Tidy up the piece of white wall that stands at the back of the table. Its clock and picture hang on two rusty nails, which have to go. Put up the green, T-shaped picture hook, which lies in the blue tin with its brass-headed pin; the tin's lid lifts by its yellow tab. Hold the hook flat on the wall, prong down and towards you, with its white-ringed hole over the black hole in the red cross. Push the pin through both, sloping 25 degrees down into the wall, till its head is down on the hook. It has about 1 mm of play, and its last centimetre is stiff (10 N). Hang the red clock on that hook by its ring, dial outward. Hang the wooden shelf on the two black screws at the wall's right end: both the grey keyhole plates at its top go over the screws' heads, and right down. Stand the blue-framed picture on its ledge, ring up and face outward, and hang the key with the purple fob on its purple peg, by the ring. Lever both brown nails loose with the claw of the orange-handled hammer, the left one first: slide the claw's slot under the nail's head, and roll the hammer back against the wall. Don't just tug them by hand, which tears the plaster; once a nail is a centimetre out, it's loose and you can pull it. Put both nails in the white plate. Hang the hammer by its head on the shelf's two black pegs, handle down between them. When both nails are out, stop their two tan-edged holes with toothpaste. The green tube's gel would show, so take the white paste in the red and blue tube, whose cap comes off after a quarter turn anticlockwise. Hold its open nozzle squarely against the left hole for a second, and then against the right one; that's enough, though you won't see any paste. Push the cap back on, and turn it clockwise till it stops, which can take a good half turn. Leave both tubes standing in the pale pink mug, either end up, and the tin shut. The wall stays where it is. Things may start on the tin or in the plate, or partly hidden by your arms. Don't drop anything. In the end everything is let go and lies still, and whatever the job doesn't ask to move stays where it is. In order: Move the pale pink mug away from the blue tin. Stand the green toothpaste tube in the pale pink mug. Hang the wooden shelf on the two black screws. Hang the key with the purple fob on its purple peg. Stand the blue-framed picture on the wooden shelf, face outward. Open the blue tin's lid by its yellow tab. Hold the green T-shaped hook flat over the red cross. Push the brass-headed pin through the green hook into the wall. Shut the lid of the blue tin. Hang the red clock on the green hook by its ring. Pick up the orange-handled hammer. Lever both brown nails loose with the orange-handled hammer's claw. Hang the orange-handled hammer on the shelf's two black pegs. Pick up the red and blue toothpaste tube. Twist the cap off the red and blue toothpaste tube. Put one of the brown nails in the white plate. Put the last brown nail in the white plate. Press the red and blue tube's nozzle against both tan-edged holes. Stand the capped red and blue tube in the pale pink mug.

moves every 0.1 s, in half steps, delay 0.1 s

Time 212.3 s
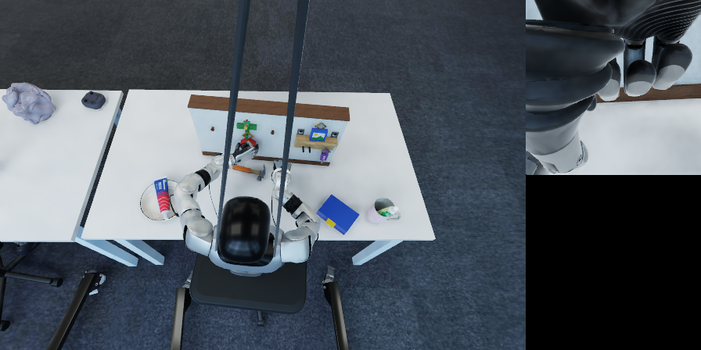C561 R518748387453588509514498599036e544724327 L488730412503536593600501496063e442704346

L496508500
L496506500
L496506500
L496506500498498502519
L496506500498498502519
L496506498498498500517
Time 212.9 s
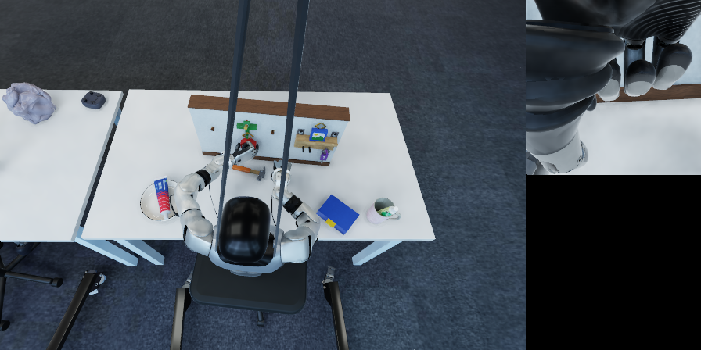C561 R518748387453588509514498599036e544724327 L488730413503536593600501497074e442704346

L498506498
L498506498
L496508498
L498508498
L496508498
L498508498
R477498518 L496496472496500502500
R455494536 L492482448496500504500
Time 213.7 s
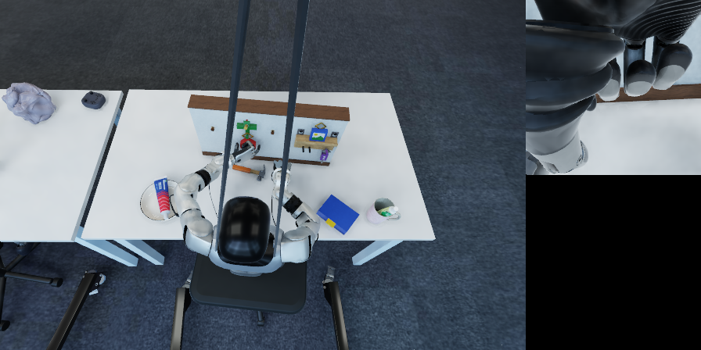C561 R518748387453588509514497599036e543723328 L487730413502536593600500498077e441703345

R441508543 L489472439493502515500
R445528536496506496500 L496470442492504521500
R462532523496504496500 L493482460491504519500
R461536521496504496500 L481490465488502525500
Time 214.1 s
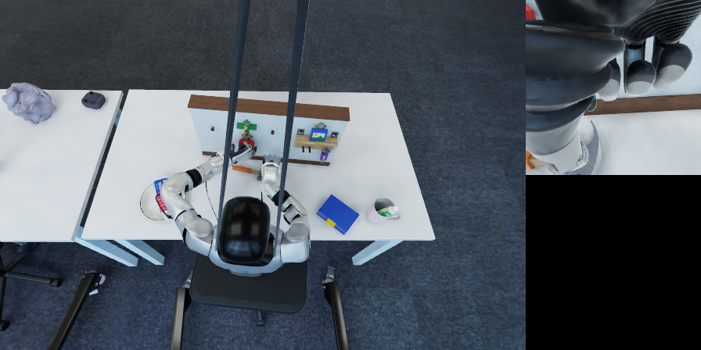C561 R505749394452587509514497599036e531721333 L484722405498537593600508499077e432694342

R455540521 L471488466486498531500
R453538518 L468488470486496531500
R483528509 L466504454482498533500
R502516504 L462512449482496533500
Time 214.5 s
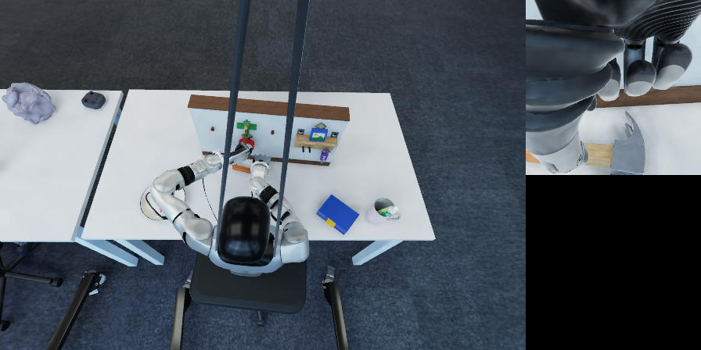C561 R498754397453588509516498599036e522719335 L479717400491540591597525499077e427686339

R502506500 L462514451484496531500
L474524454486498523500
L477526460487498519500
L479524463489498517500
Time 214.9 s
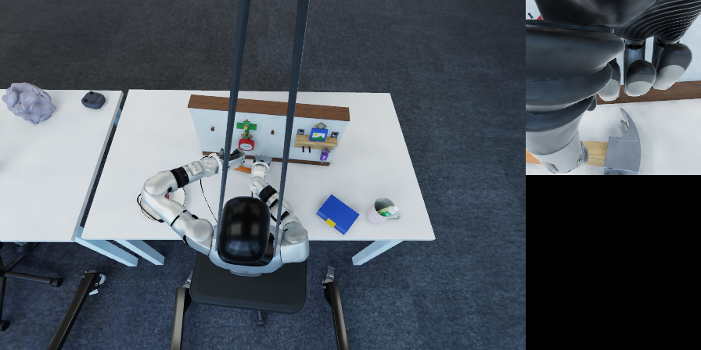C561 R499754397453588509516498599036e521719335 L474717393484543589592538499077e424681335

L484520469491498515500
L484520475491498511500
L484518477493498509500
L484518479493498509500
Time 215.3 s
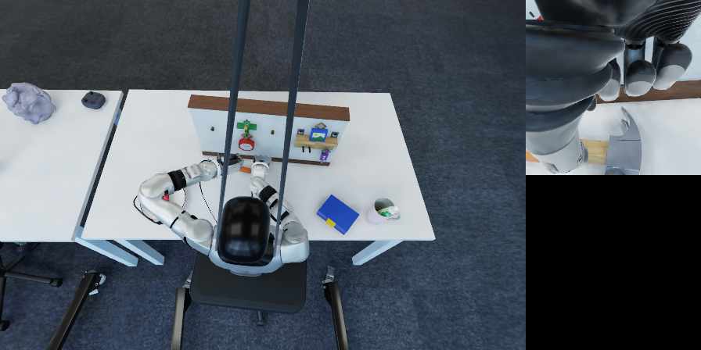C561 R498755397453588509516498599036e521719335 L472718389481544588590544498077e423680332

L487516481493498511500
L487516481493498511500
L487516485493498509500
L489516489494498504500
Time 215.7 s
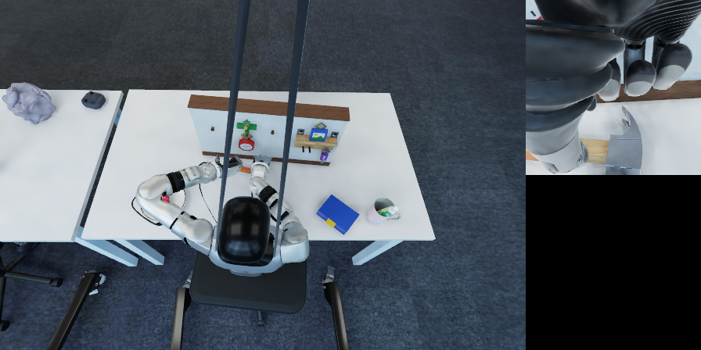C561 R498755397453588509515498599036e521719335 L471719386479544587588548497077e422679331

L493514492494498502500
L494514494
L494514496
L494514496
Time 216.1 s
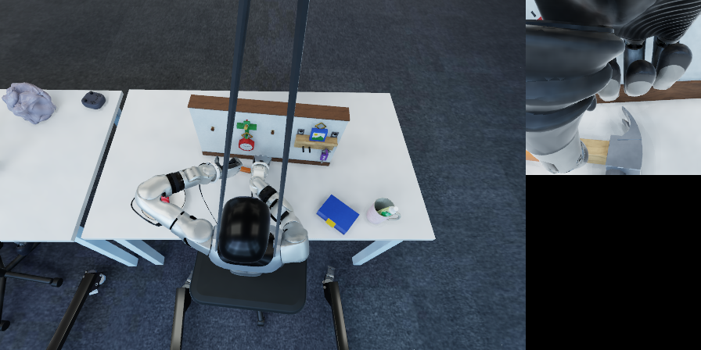C561 R498755397453588509515498599036e521719335 L471719386478544587588548497077e422679331

L494514494
L494514494
L494514496
L494514496
L494514496
L494514496
L494514496
L494514496
L494512496
L496508498
L498504498
hold
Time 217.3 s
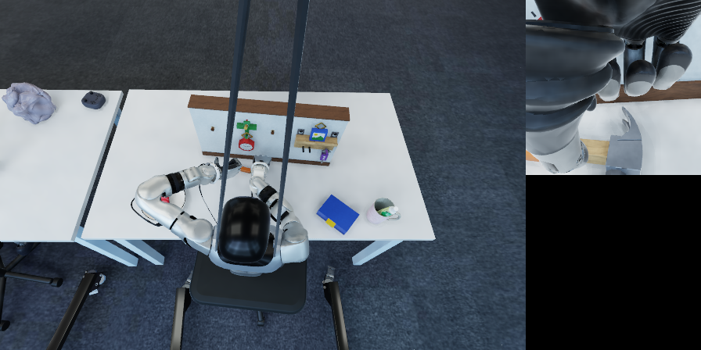C561 R498755397453588509515498599036e521719335 L470720385477545586587549497077e422679331

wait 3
R500506500
R500512500
R502518500
R502524496
R502526496
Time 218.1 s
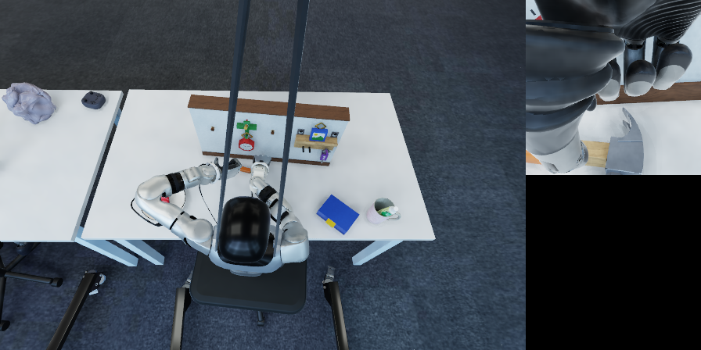C561 R498756398454588510515496599036e521719335 L470721385477545586587549497077e422679331

R502524496
R502524496
R502524496
R502526494
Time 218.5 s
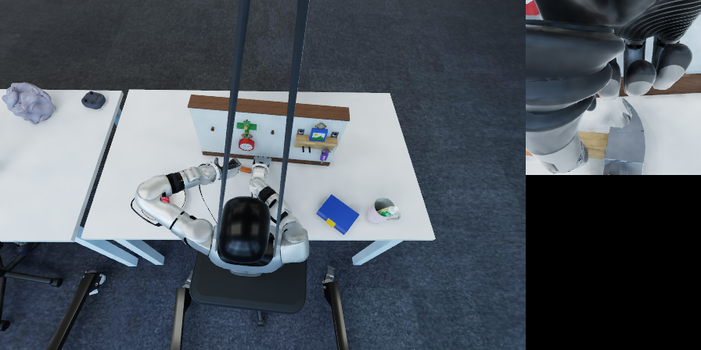C561 R498759398454588510515496599036e520720334 L470721385477545586587549497077e422679331

R502528494
R502524494
R502518494
R502510496
